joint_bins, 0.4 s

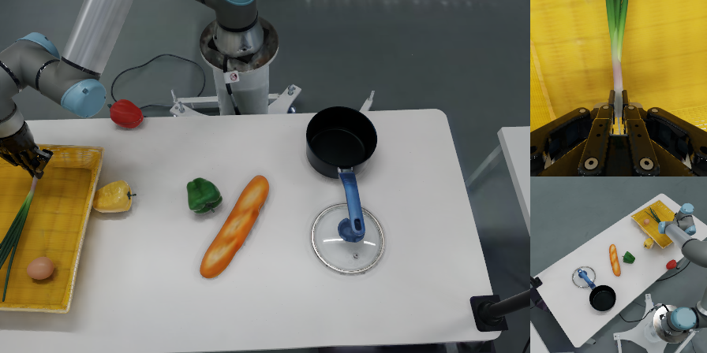R joints 86 -118 -95 -49 92 -21, 652 -171 73, 14 4 -99, 30 -96 0, 8. Camera 821 528 1009, -40 -21 -89, -47 88 0

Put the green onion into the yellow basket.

128 123 125 135 128 128 1
